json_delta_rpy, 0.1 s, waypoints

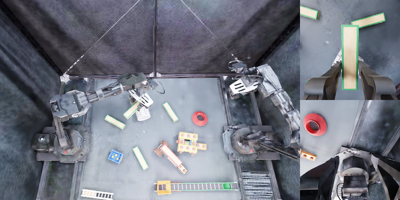R 191 -396 234, 0 0 -100, 35 -94 0, 54. L 166 108 155, -19 19 -96, 70 72 0, 31. Camera -188 18 1056, 40 2 -92, 0 -100 -2

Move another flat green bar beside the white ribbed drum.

{"right": {"position": {"x": -0.6, "y": -0.2, "z": -0.9}, "rotation": {"roll": 0.2, "pitch": -0.1, "yaw": 0.1}, "grip": 0.94}, "left": {"position": {"x": -14.1, "y": -34.5, "z": -5.5}, "rotation": {"roll": -0.6, "pitch": -0.4, "yaw": -3.7}, "grip": 0.00}}
